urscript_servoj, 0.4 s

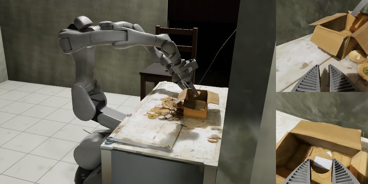R joints 17 2 -116 -52 143 -40 -27, 680 153 135, 44 30 -85, 44 -89 -8, 51. L joints -12 75 152 -71 -89 -31 -39, 594 406 47, 68 -55 -49, -63 -78 -1, 22. Camera 959 -1667 796, -32 88 -34, 94 34 0
servoj([0.2957, 0.0310, -2.0171, -0.9070, 2.5019, -0.6921, -0.4710]) # right
rq_move(147) # right
servoj([-0.2083, 1.3147, 2.6600, -1.2337, -1.5586, -0.5449, -0.6744]) # left
rq_move(208) # left

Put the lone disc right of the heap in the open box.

servoj([0.1476, 0.1218, -2.0388, -0.7202, 2.3870, -0.6770, -0.3733]) # right
rq_move(153) # right
servoj([-0.1333, 1.2899, 2.6348, -1.1985, -1.6056, -0.5965, -0.6913]) # left
rq_move(227) # left
